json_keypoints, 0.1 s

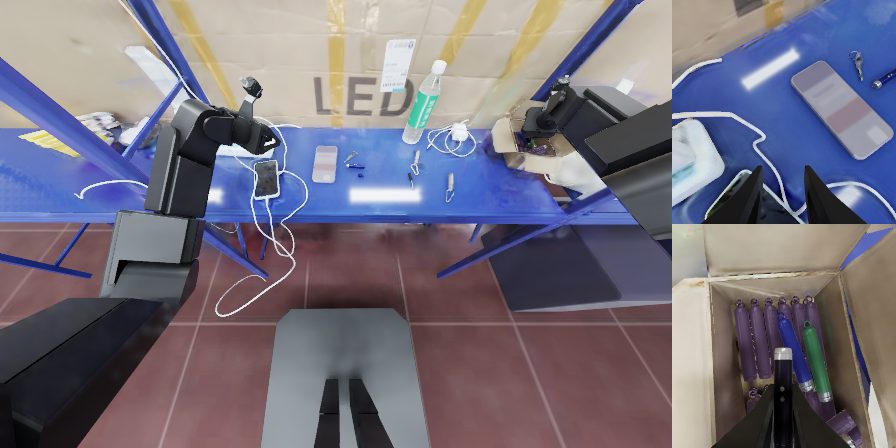R 747 -581 67, 45 -34 -82, -37 -91 17, 12. L 659 194 118, 58 -46 -67, -62 -78 0, 28. Base. Camera 218 29 446, 49 0 -87, -1 -100 0
{"right": {"points": [692.1, -540.2, 165.5, 752.5, -567.0, 64.1, 740.8, -595.7, 69.6]}, "left": {"points": [588.9, 249.6, 198.4, 643.7, 175.3, 118.1, 673.5, 212.7, 117.9]}, "base": [0.0, 0.0, 0.000]}

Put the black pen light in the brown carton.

{"right": {"points": [694.3, -540.8, 159.9, 753.0, -572.5, 59.6, 745.6, -590.7, 63.1]}, "left": {"points": [588.9, 249.8, 198.2, 643.5, 175.2, 117.9, 673.6, 213.1, 117.7]}}
